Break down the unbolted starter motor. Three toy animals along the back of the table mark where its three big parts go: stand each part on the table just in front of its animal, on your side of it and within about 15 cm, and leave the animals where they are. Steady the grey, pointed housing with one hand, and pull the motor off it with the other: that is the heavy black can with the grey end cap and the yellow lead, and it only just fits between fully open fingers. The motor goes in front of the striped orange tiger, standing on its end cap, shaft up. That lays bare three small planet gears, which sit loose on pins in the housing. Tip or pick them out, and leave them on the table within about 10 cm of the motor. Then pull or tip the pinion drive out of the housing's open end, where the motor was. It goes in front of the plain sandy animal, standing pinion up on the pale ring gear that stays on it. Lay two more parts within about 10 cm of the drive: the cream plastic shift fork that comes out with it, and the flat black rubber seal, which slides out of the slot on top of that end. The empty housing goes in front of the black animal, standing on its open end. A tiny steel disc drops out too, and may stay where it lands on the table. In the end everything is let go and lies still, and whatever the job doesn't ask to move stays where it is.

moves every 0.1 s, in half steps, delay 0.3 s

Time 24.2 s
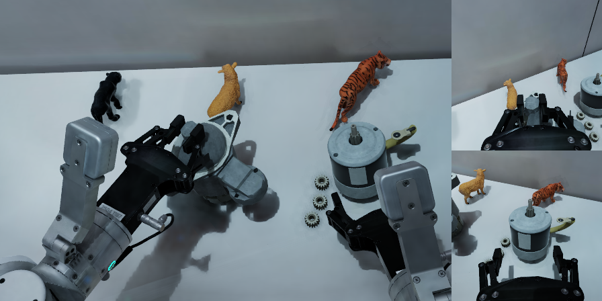C561 R509667320475541588596500527070e561626192 L461645333547523585588500452021e363630232

R500496506e492510501 L502494500
R500496504
hold
hold
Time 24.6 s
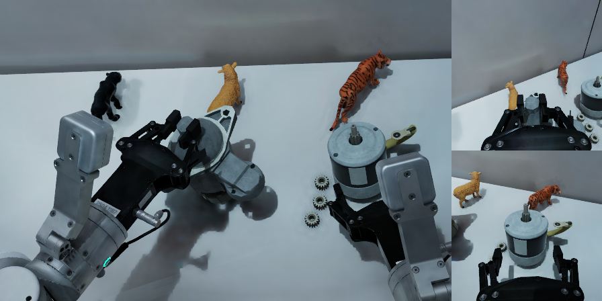C561 R510667322477541588597500526070e560627193 L460643333546523586588500452021e363630232

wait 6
R495508512498502500500 L500494500
R492516527 L500488500
R489514531500502500500 L500482502
R490512529500504500500 L498480502
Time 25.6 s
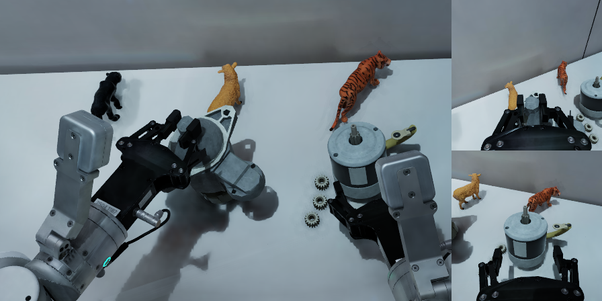C561 R510667323477541588597500525070e559628193 L460642333547523585588500452021e363629232

R490510527 L496484502
R492510527 L496482502
R494508525 L496482502
R492508525 L498484502
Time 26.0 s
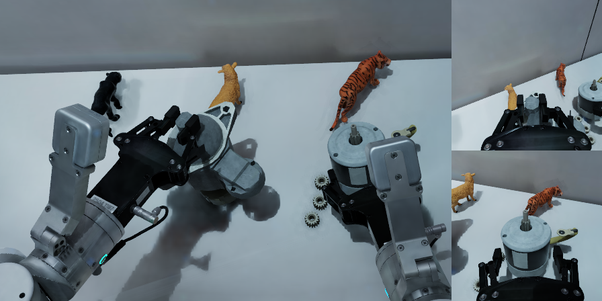C561 R508671329479541589597500523070e554631198 L461640333547523585588500452021e363629233

R495504516500498500484 L502486500
R499500506500498500484 L504484498
R500498500500500500488 L507484493
R500498500500500500488 L509484493
